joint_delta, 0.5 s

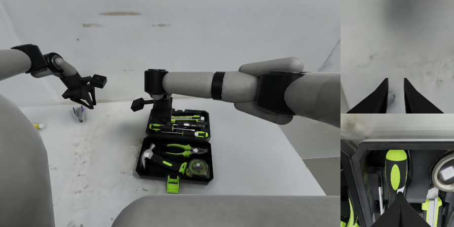R joints -59 -5 -73 -71 -2 70 -59, 497 95 52, 1 -1 -100, 100 -8 1, 0. L joints -65 54 -66 -58 9 -17 -73, 528 364 117, -3 -25 -97, -100 9 1, 19. Torso joints 560. Base. Camera 62 60 543, 70 1 -71, 1 -100 -1

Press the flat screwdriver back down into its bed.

R514496500510495491502500 L500500500500500500500502 B500500499
